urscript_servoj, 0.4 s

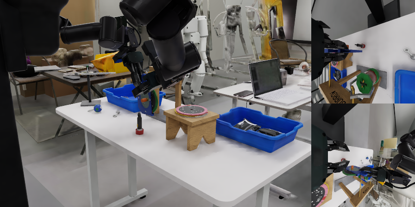R joints -13 -68 55 -101 -23 -18 36, 299 -141 221, 11 83 -54, 99 -6 12, 41. L joints -36 23 -54 -97 162 -47 68, 418 -10 197, -2 -49 -87, 100 -3 0, 12. Camera -436 -1059 540, 64 71 -30, 75 -67 -1
servoj([-0.2287, -1.1895, 0.9542, -1.7586, -0.4009, -0.3073, 0.6243]) # right
rq_move(155) # right
servoj([-0.6201, 0.3960, -0.9447, -1.6941, 2.8219, -0.8265, 1.1910]) # left
rq_move(225) # left

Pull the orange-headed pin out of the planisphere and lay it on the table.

servoj([-0.2642, -1.1818, 0.9520, -1.8040, -0.1981, -0.3480, 0.5739]) # right
rq_move(156) # right
servoj([-0.3550, 0.5446, -0.6178, -1.8257, 2.9545, -0.5555, 1.2099]) # left
rq_move(255) # left
